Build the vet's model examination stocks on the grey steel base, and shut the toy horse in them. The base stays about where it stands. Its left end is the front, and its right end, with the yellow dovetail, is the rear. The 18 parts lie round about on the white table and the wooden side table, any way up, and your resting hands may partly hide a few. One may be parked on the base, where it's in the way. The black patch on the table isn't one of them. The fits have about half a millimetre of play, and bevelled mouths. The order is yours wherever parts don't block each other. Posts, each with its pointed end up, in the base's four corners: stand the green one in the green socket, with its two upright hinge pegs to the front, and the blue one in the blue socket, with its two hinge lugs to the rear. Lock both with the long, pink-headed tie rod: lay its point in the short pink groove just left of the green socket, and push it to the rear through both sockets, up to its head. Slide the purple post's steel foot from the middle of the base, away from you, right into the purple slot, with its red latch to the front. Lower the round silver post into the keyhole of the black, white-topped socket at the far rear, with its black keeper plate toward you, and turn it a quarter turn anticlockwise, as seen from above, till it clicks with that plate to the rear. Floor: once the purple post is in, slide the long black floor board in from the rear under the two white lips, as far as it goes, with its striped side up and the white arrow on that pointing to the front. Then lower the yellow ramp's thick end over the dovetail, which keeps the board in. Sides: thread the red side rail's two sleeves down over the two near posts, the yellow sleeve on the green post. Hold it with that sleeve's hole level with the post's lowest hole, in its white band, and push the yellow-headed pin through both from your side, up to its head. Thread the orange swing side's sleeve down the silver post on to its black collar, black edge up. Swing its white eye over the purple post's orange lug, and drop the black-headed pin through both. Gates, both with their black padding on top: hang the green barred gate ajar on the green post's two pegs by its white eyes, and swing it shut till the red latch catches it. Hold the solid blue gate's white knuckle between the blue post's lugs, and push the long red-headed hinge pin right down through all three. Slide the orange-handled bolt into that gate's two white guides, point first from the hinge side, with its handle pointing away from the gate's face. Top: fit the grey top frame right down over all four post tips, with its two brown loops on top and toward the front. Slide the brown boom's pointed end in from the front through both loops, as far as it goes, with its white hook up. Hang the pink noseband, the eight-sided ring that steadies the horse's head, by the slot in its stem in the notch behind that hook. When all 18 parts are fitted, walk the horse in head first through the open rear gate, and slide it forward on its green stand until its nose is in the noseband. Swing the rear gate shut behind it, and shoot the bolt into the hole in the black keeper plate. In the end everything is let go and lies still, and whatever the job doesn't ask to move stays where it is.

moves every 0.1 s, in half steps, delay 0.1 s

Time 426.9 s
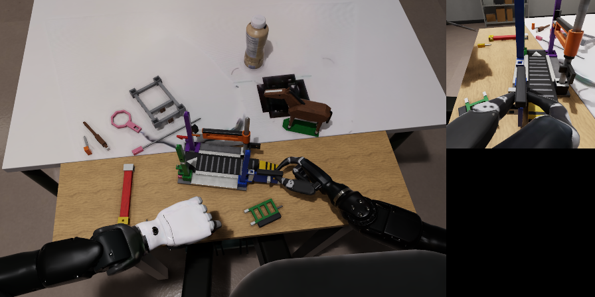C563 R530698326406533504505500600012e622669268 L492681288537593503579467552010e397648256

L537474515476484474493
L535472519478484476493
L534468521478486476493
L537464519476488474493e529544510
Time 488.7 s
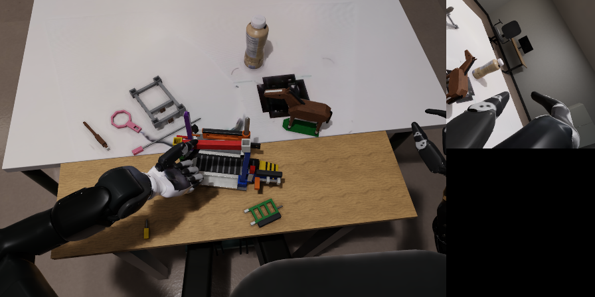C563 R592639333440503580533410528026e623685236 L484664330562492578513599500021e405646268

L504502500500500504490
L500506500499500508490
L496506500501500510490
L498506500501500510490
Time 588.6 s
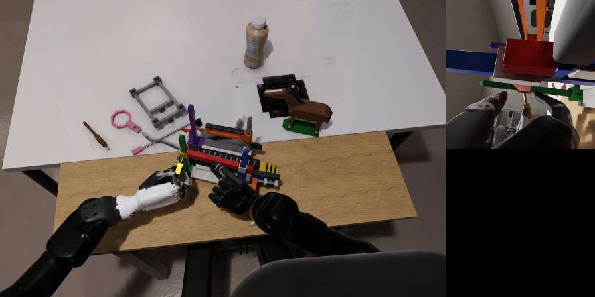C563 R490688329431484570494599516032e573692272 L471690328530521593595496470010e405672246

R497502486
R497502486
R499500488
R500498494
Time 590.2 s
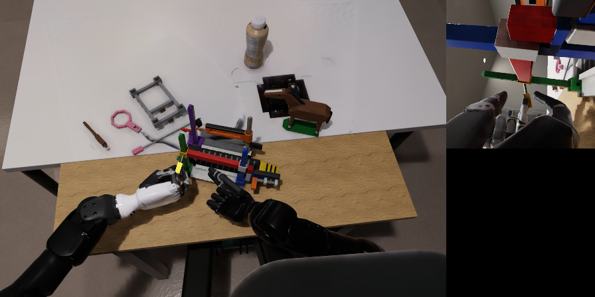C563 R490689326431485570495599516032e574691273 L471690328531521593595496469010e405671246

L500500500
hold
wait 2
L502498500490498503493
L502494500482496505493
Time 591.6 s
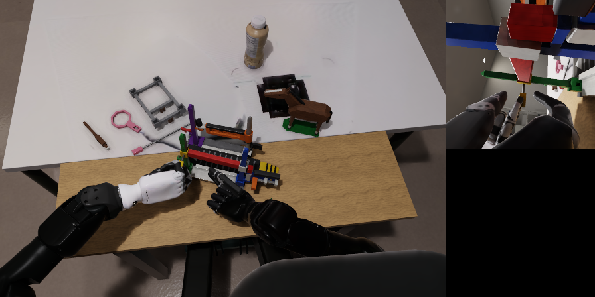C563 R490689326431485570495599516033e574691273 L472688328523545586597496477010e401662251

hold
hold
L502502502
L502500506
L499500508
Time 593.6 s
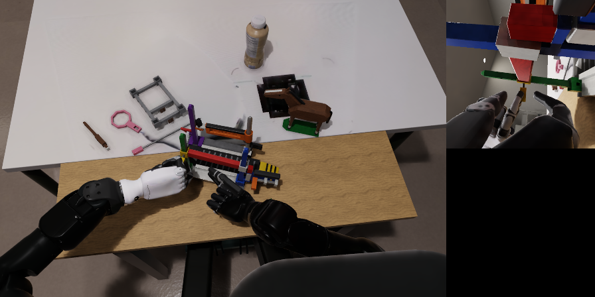C563 R490689326431485570495599516033e574691273 L472688331523546586597496476010e401658255

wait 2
L498498500
L498496498
hold
Le496490504
Le498490504
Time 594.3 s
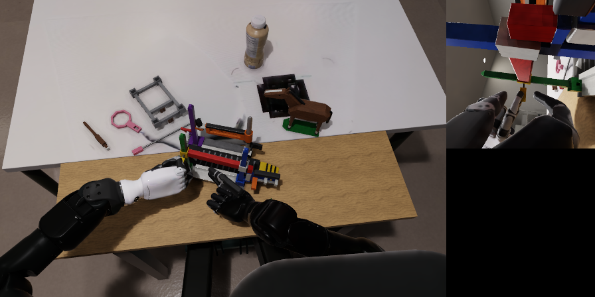C563 R490689326431485570495599516033e574691273 L472688330523545586597496477010e401658255

hold
L500500504
L502498506
L503498508
L503498512
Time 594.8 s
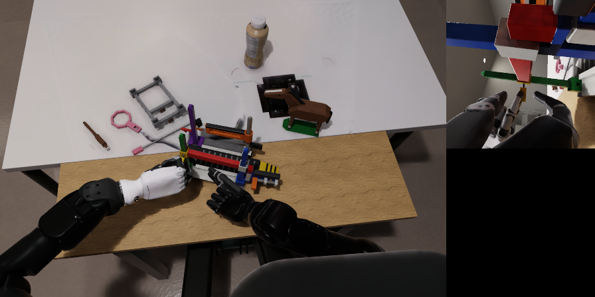C563 R490689326431485570495599516033e574691273 L472688331523546586597496476010e400657256

L503498512e503482518
L500500500
L500500500500500500493
hold
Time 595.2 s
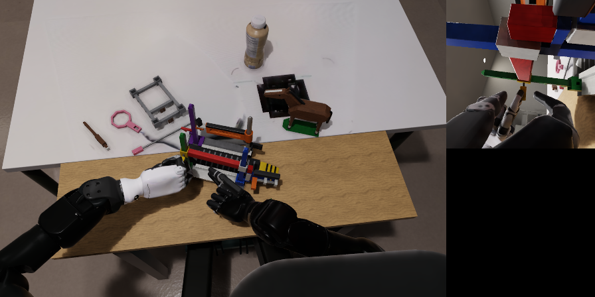C563 R490689326431485570495599516033e574691273 L472688331523546586597496476010e400655257

hold
L500500500
L498500498
L500500496500500500514
L500500498500500500514
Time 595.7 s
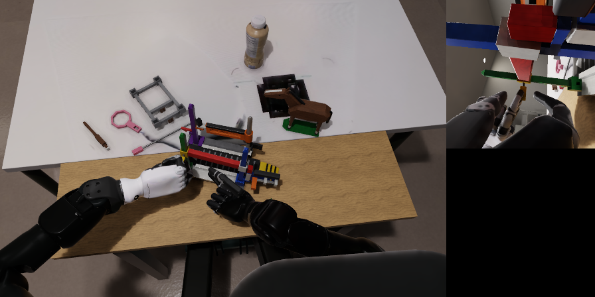C563 R490689326431485570495599516033e574691273 L472688331523546586597495476010e400655257

L500502498500500500511
hold
hold
hold
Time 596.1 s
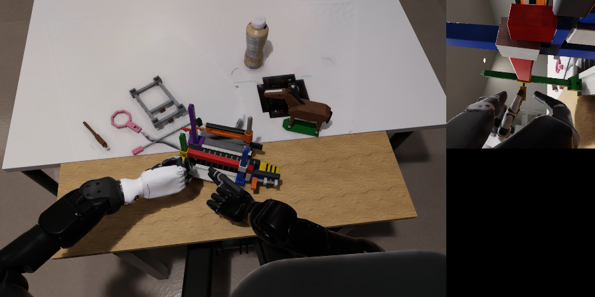C563 R490689326431485570495599516033e574691273 L472688331523546586597495476015e400655257

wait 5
L500500500500500500495
L500500500500500500495
L500500500500500500494
L500500500500500500494
L500500500500500500495
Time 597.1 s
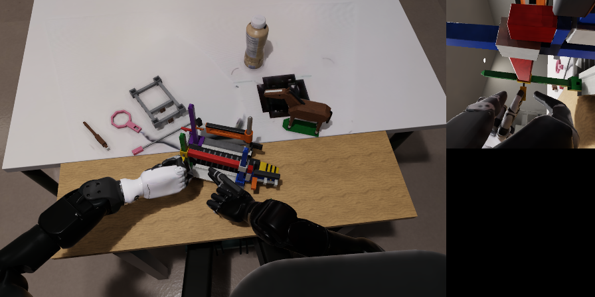C563 R490689326431485570495599516033e574691273 L472688331523546586597495476010e400655257

L500500500500500500495
L500500500500500500495
L500500500500500500495
L500500500500500500506
hold
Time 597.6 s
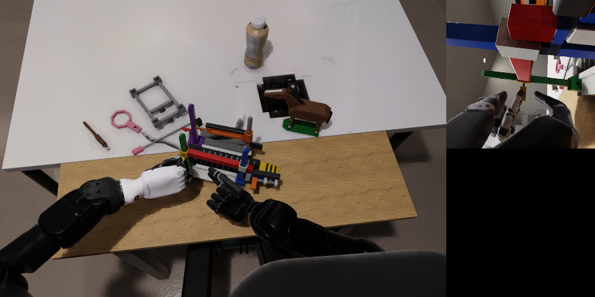C563 R490689326431485570495599516033e574691273 L472688331523546586597495476010e400655257

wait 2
L500498502
L500496502
L502496504
L502496506
L503496508
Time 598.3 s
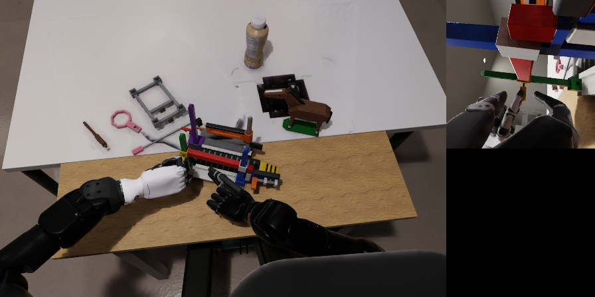C563 R490689326431485570495599516033e574691273 L472688331523546586597496476010e400655257

L503496508
L503496508e503486512
L503496510e503486514
L500500500
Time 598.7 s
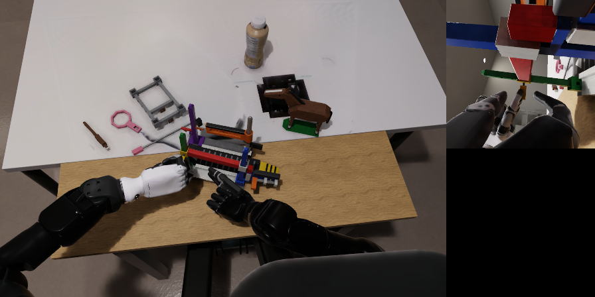C563 R490689326431485570495599516033e574691273 L472688332523547585597495476010e400654258

L500500500
hold
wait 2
L498496502501500508500
L496496502503500514500
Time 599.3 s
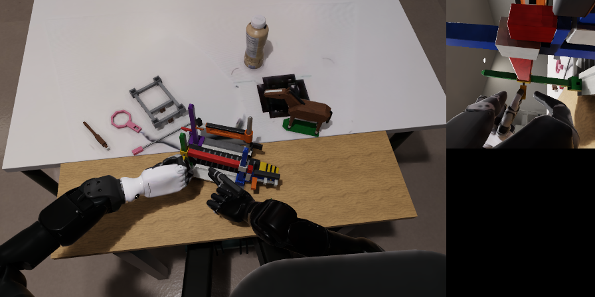C563 R490689326431485570495599516033e574691273 L473688332522546586597498476010e400652259

L498494504505500518500
L498492506504500520500
L500494506502502504500
L504494504497502486500e502496504
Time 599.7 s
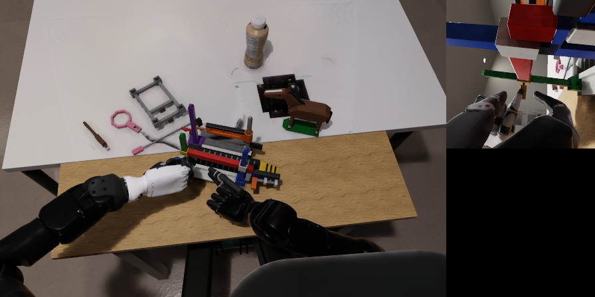C563 R490689326431485570495599516033e574691273 L472688332519547586597505476010e400651260

L504498506496500474500e502508498
L502500506494500473500
L499500508494498475500
L497500508496498478500
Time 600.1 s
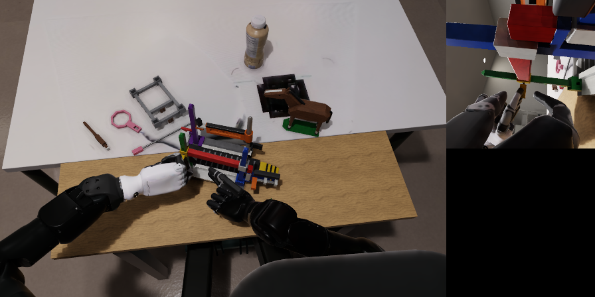C563 R490689326431485570495599516033e574691273 L472688332527547584596487476010e400651259

L500500506502500502500
L500498506506498523500
L502494504505500518500
L500494504502500506500
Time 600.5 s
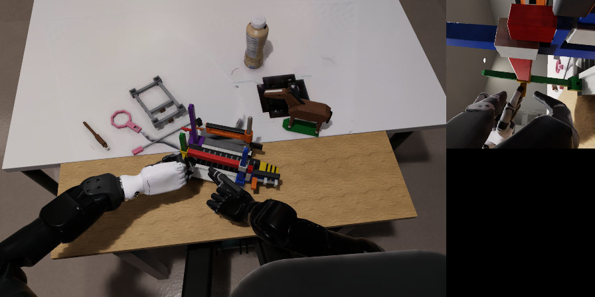C563 R490689326431485570495599516033e574691273 L473688333524547585597494476010e401652260

hold
hold
hold
hold
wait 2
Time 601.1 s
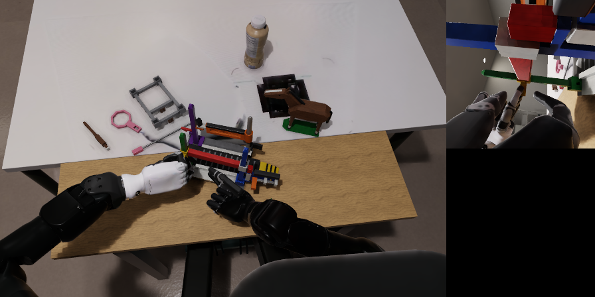C563 R490689326431485570495599516033e574691273 L473688333524547585597494476010e401651260

hold
L500498500502500500523
L500498500502500500523
L502500500500502500512
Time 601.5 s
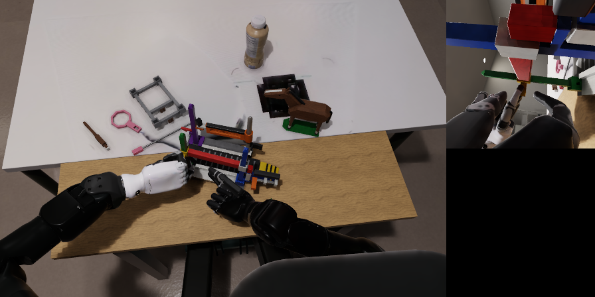C563 R490689326431485570495599516033e574691273 L473687334523546586597495477022e401651260

L500504498498502500505
L500504496
L500504496
L502504496
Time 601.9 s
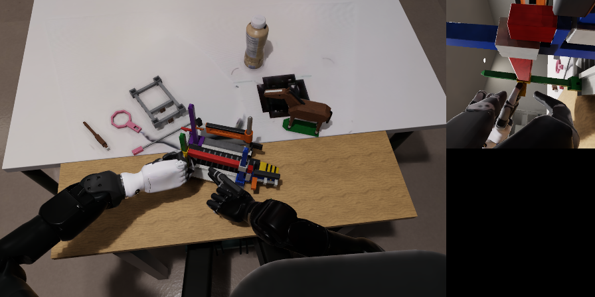C563 R490689326431485570495599516033e574691273 L473687333523546586597495476023e400650259

L493502485
L486498477
L482498477
L487498487
L491498489
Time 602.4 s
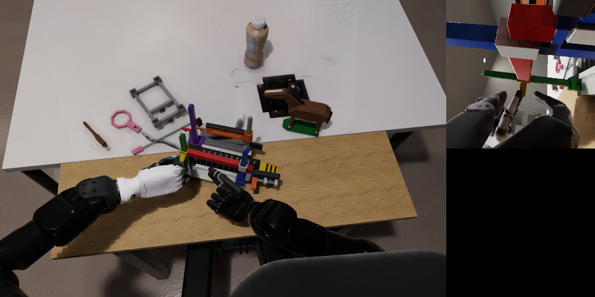C563 R490689326431485570495599516033e574691273 L470687330523547585597495476023e398650257

L491496487
L489496487
L489496487
L489496487
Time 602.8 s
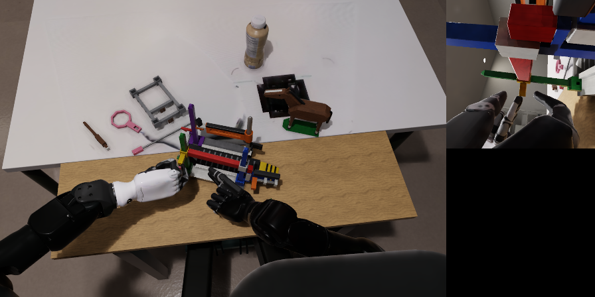C563 R490689326431485570495599516033e574691273 L469686327524547585597495475023e397649255

L491496489
L492498495
hold
hold
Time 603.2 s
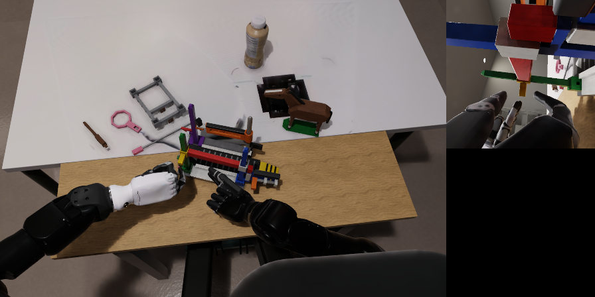C563 R490689326431485570495599516033e574691273 L468686326524547585597495476023e396648254

hold
R505472490509500509500 L491494487496488494523
R507444483519498518500 L486492473493478487523
R509450483517500515500e497526462 L486494469493482489512
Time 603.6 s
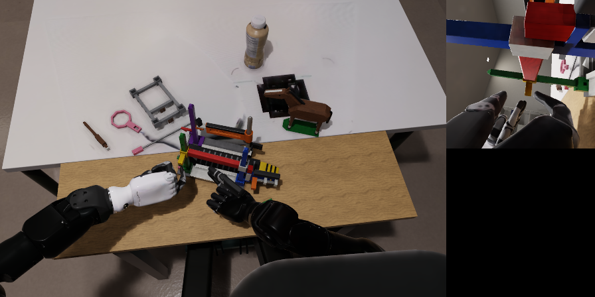C563 R491681324431474568489596525033e575693270 L467685324519548586598489485042e394648251

R525456488517504511500e496532452 L484498475491482489505
R533452487519508514500 L483494481489478487500
R531458486517506513500 L485496483491480489500
R541462489517510507500e503524456 L487498487491482489500
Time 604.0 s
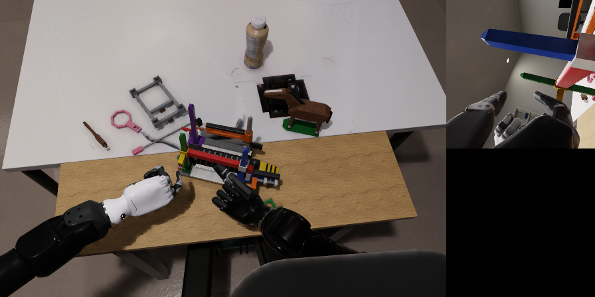C563 R495672322436461566482592536033e576697264 L464684321512552585598482498043e392648246

R559462495520516504500e502528448 L485498493489480489500
R551474492514514505500 L484496495489482491500
R553480490514516501500 L486498499489480489500
R565478493518520497500 L486498503487478487500
